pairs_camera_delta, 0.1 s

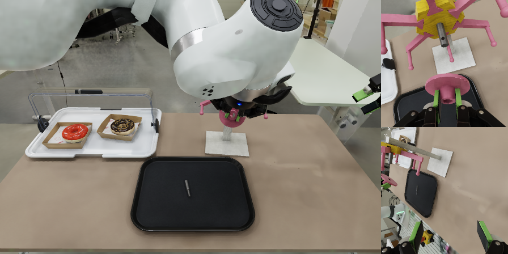R 470 -61 617, -69 50 52, 71 34 62, 88. L 114 -34 594, 3 32 95, 95 27 -13, 26. Camera 581, 2 -79 -62

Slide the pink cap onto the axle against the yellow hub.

R: position x=-2 y=+0 z=-1 rotation rx=+0.2 ry=-0.4 rz=+0.1 grip=+1 | L: position x=+15 y=-16 z=+13 rotation rx=+12.5 ry=-1.1 rz=-10.3 grip=-26
